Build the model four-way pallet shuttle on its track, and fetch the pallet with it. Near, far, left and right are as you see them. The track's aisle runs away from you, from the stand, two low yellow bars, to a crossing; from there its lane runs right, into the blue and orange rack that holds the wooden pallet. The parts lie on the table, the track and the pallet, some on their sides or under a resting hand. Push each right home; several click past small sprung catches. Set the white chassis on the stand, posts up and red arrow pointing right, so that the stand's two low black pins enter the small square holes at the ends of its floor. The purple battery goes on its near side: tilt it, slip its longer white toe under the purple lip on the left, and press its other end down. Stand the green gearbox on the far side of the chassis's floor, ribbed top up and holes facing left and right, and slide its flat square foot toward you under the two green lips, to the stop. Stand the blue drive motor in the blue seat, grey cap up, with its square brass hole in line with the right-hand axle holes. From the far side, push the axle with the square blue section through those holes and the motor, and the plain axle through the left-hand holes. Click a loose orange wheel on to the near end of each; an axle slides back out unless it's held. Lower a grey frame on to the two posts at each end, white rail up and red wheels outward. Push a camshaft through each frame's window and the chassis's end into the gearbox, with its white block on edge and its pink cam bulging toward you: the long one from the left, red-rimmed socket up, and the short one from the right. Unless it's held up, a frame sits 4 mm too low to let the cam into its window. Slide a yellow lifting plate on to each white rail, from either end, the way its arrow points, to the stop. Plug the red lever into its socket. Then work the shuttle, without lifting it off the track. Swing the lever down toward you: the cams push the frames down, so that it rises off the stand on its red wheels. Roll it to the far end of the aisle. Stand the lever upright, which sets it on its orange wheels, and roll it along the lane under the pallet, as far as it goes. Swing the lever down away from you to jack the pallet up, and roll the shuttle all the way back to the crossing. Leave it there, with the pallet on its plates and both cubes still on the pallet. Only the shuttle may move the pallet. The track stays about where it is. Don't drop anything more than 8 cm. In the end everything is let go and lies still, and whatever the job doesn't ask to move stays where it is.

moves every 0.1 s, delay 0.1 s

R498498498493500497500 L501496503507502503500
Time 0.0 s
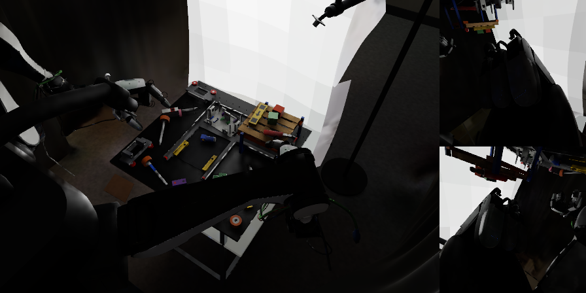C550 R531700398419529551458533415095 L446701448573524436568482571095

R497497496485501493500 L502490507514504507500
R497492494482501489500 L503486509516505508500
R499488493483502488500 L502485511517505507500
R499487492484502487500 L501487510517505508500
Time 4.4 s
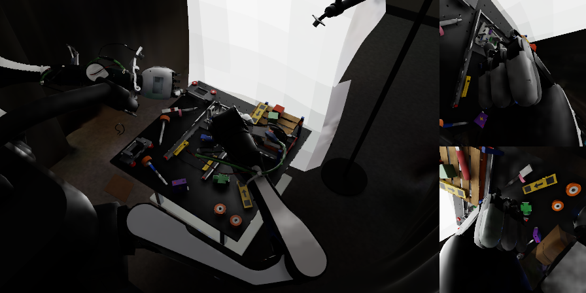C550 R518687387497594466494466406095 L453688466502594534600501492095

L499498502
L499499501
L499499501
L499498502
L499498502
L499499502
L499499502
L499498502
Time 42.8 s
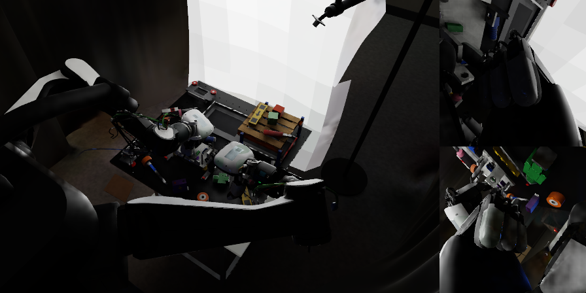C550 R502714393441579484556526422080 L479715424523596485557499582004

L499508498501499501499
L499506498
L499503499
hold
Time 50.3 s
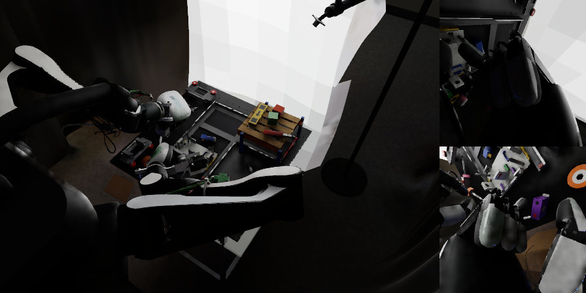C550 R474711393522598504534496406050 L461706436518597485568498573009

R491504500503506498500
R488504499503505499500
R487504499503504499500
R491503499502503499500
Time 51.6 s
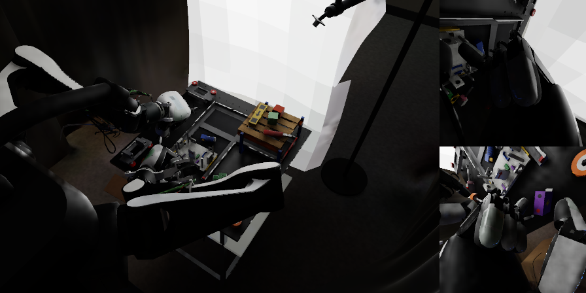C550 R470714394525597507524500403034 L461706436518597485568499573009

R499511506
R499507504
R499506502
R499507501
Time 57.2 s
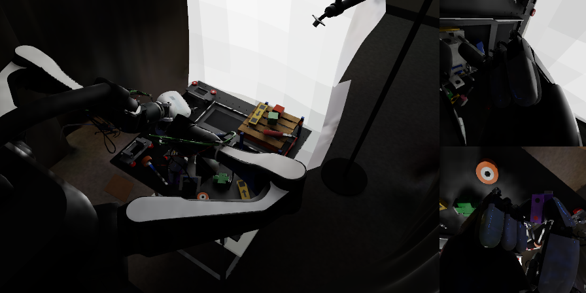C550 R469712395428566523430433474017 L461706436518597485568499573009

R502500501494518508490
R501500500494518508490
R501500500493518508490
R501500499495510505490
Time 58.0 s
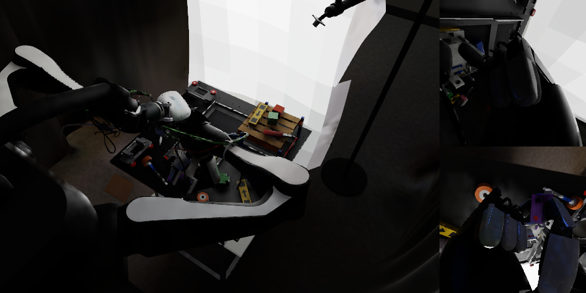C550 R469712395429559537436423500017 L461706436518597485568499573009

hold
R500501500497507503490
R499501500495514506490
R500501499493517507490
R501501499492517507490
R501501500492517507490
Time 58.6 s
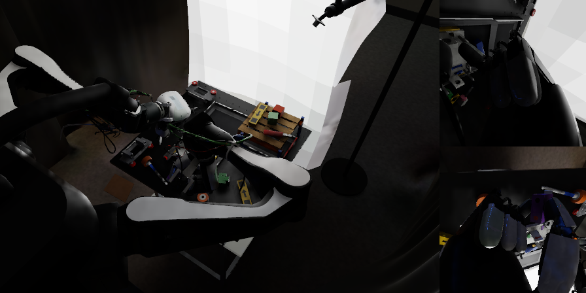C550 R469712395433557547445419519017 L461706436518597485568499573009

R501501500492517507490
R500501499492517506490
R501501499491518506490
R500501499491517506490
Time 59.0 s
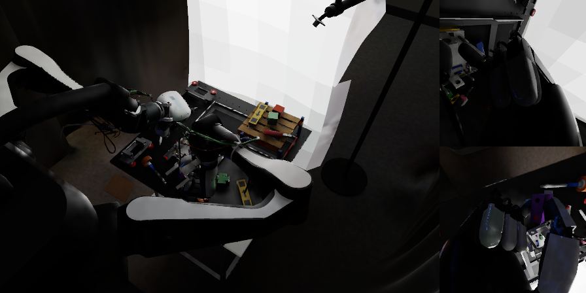C550 R469712395440557557460418540017 L461706436518597485568499573009

R501501499491517506490
R500501499491517506490
R500501499490517506490
R500502499490516506490
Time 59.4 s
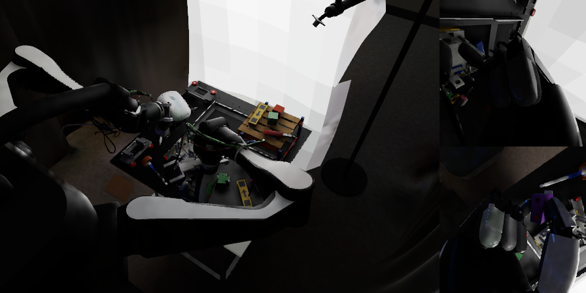C550 R469713395450560563479421558017 L461706436518597485568499573009

R500502500490516505490
R500502500490517505490
R499501499489516505490
R499501499489516505490
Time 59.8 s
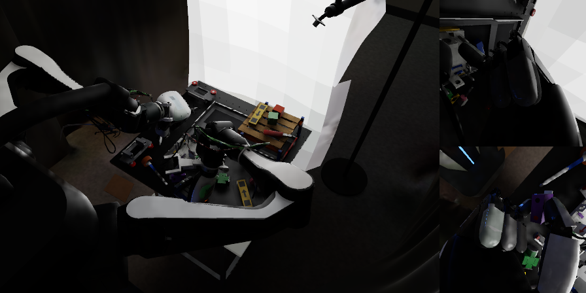C550 R469714395461566564500430572017 L461706436518597485568499573009

R500501500489516505490
R499501499489516505490
R500502499488516505490
R499502499488515505490
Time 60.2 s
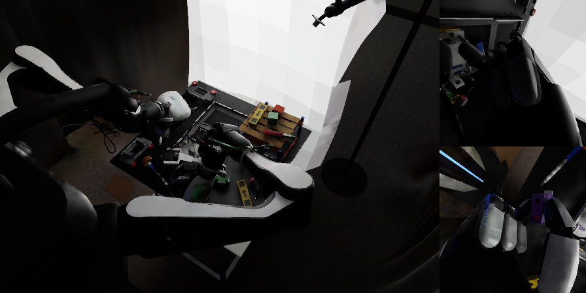C550 R469714395471574561521443579017 L461706436518597485568499573009

R500502500488515504490
R499501500488515504490
R498501499487515504490
R497502499487514505490
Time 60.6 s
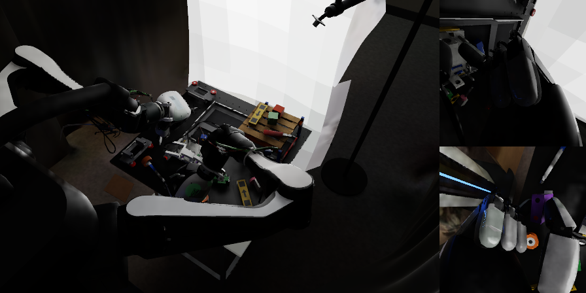C550 R469715395480583553542459581017 L461706436518597485568499573009

R497502500487514505490
R498502500487514504490
R497502500487513504490
R497502500486513504490
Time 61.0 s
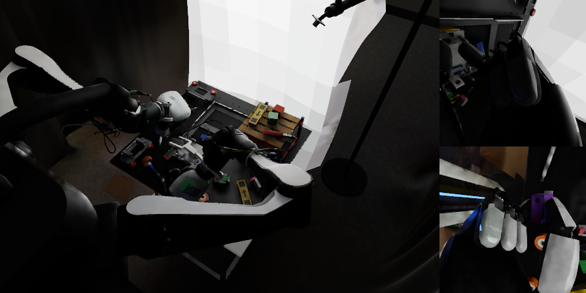C550 R469716395485590540560476576017 L461706436518597485568499573009

R497502500486513504490
R497502500486513505490
R497503500485513505490
R497502500491507503490
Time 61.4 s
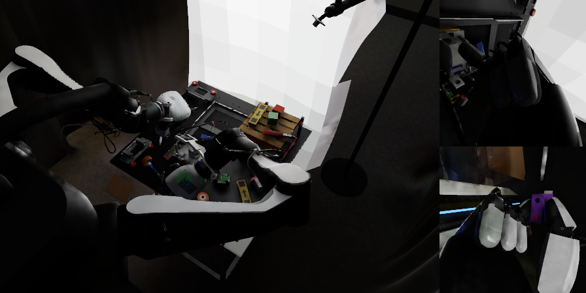C550 R469717395486596524575494566017 L461706436518597485568499573009

R497500500498502501490
R497500499
R498500499
hold
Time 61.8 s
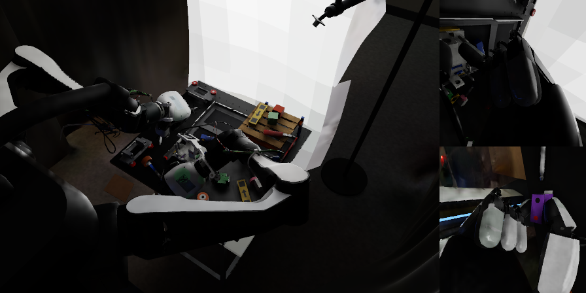C550 R469717395486596522576496565017 L461706436518597485568499573009

hold
R498503500499499501490
R497505499
R497505500
R497505500
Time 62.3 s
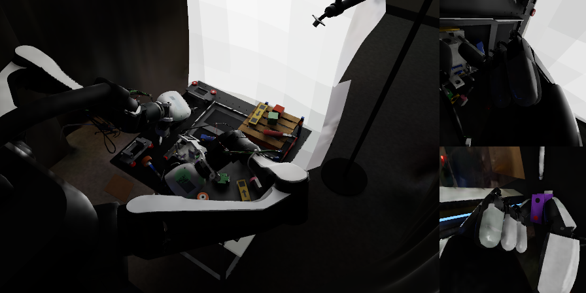C550 R469719395485597521576497565017 L461706436518597485568499573009

R497505500500499501490
R498505500
R498505500
R498505500
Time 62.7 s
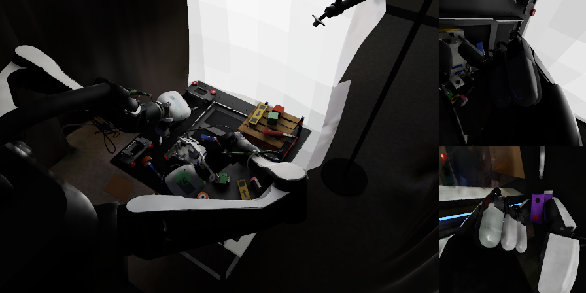C550 R468721395485597521575498566017 L461706436518597485568499573009

R498505500
R498504500
R500500500
R500500500500500500490
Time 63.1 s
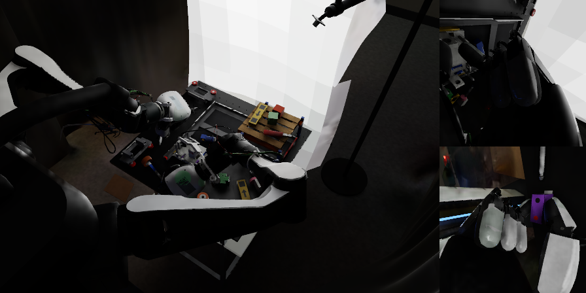C550 R468721395483596521576499565017 L461706436518597485568499573009

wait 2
R500500500500500500514
R500501500500500500514
R500501500500500500511
R499500500500500500507
R500500500500500500506
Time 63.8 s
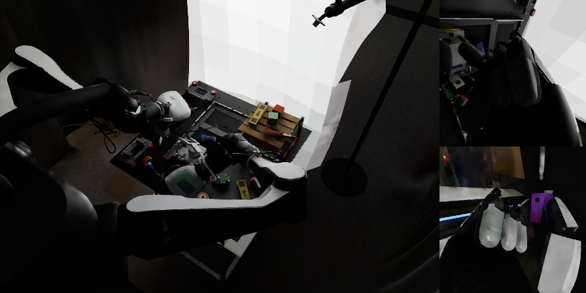C550 R468721395483596521576499565021 L461706436518597485568499573009

R499500500500500500505
R499500500500500500505
R500492499500500500505
R501484498
R502479498
R503478498
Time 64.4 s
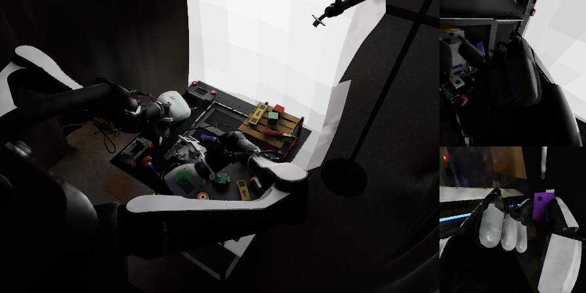C550 R468717394484597520576499565022 L461706436518597485568499573009

R502486499
R501494499
hold
hold
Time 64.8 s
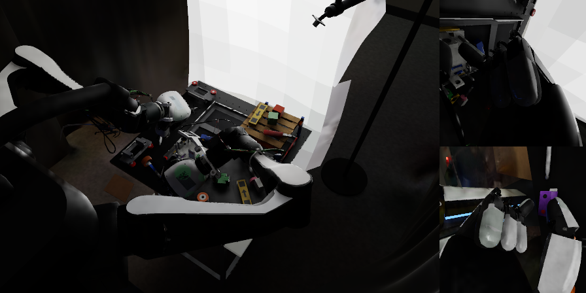C550 R469713394483596521576499565022 L461706436518597485568499573009

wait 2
R500500499507504497507
R500499499513508495507
R501498498515511494510
R503499497514513493509
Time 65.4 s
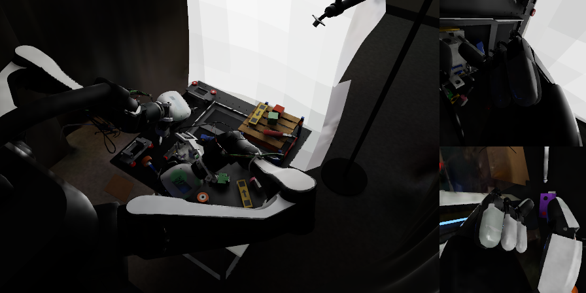C550 R468713394490593534581487558025 L461706436518597485568499573010

R504499497514515492511
R503499497514515492509
R503498497513515493512
R502498497513515494510
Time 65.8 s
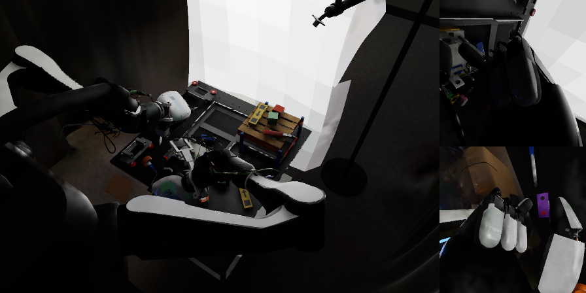C550 R468713393508585551588470537031 L461706436518597485568499573010

R502499497513515494513
R501499496513515494511
R500499496513515496514
R498499496513515497512
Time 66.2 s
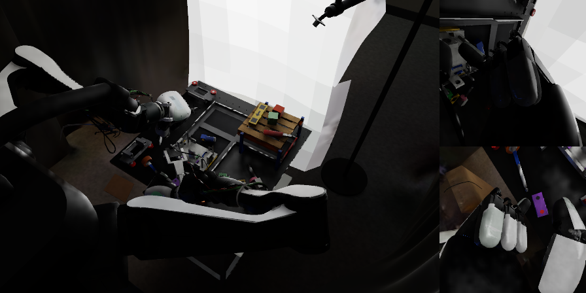C550 R469712392525573563590458513040 L461706436518597485568499573010

R499500496512516499514
R496500496512515501511
R493499496513514504511
R492498497513514505509
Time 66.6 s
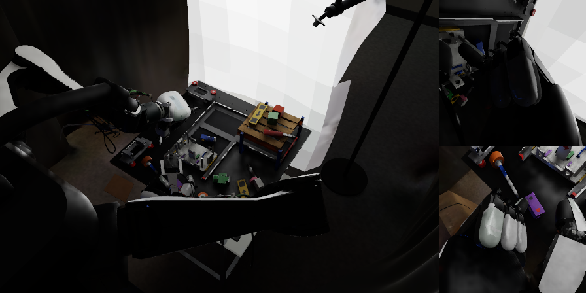C550 R471712391541562567589457485048 L461706436518597485568499573010

R491499497511515507507
R491501496510515508506
R491502496510515509505
R493502497510515509505
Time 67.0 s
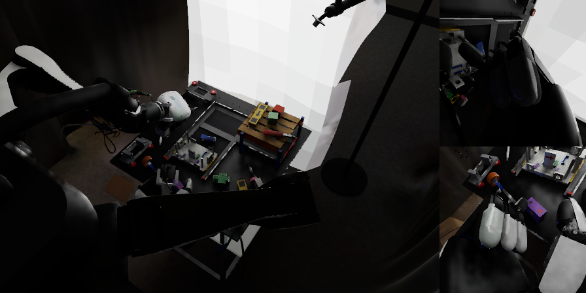C550 R470711390551556566586468460050 L461706436518597485568499573010

R492502497510515510505
R492502497510515510505
R492502497510516509505
R493502497510516509500
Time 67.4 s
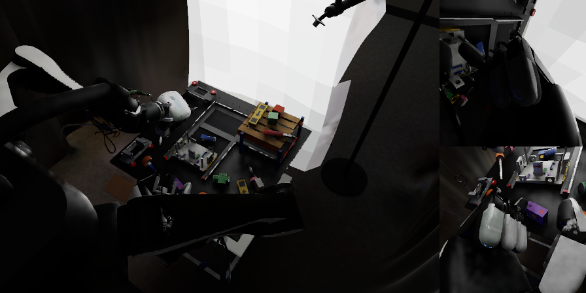C550 R470711390559552562577484439051 L461706436518597485568499573010

R492502497510515509500
R492502497510515509500
R493502498506509506500
R493502499502503503500
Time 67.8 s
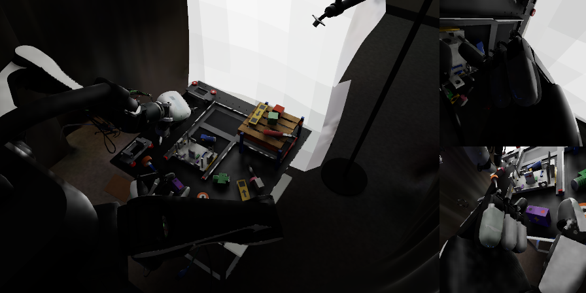C550 R469711389566550556565499424051 L461706436518597485568499573010

R496501500
hold
hold
hold
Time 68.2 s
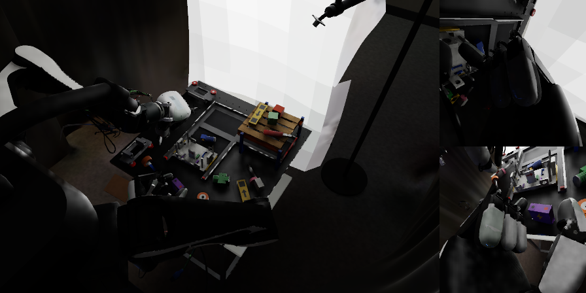C550 R468711389565550556565500424051 L461706436518597485568499573010

R498505503
R497510506500501500500
R497512508
R497511507
R497508505
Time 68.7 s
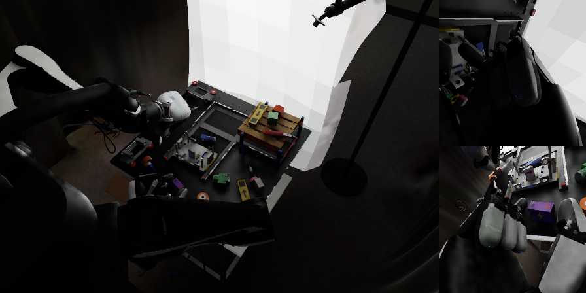C550 R468715391566550556564500423051 L461706436518597485568499573010

R499507504
R501506503
R502505503
R502505503
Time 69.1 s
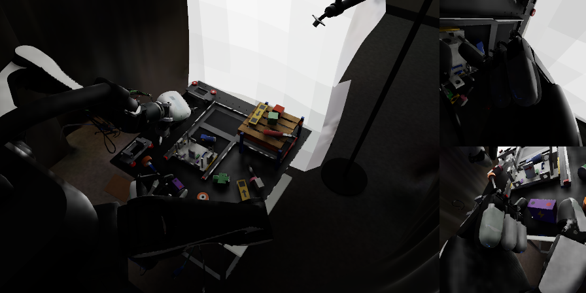C550 R468718392566551555564500423051 L461706436518597485568499573010

R503506504
R503506504
R502503502501500500460
R501501501501500500460
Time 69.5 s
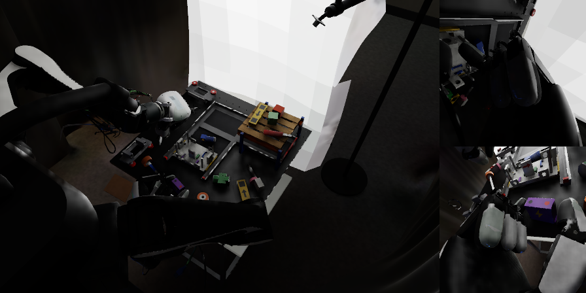C550 R469720393566550556564500423043 L461706436518597485568499573010

R500500500500500500460
R500500500500500500462
R500500500500500500462
R499500500500500500462
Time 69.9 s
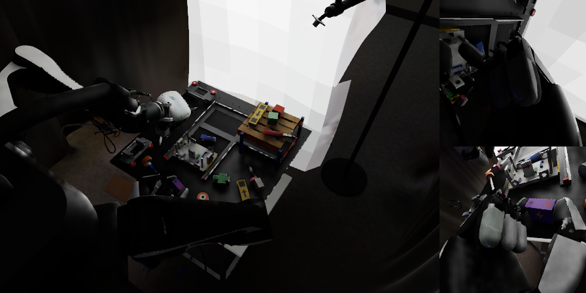C550 R469720393566550556564501423041 L461706436518597485568499573010

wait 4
R500487500
R500475500
R500479501
R502490501
R503498500
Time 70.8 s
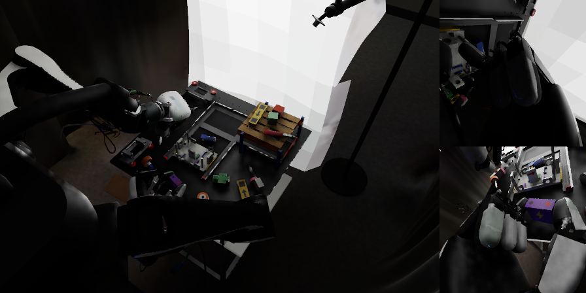C550 R468714393565551556564501424041 L461706436518597485568499573010

R503499500
R502498501
R501498500
R501499500
hold
R501498501
R501498500
hold
hold
R501498501
R501498501
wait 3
R503496515498495497490 L503496500498506500516
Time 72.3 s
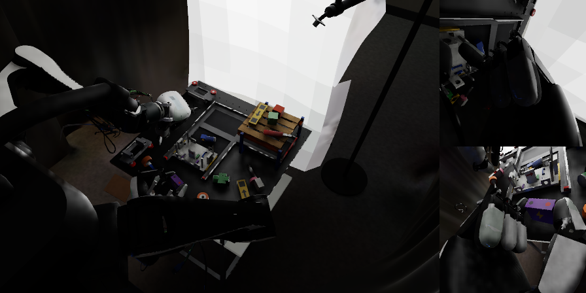C550 R468714394566551555564500423041 L461706436518597485568499573010

R506494529495491494490 L505493500495513500516
R508493525496493494490 L504493502496510499513
R511493526496493493490 L504494504496509498522
R510494531494490493490 L504496502494512500520
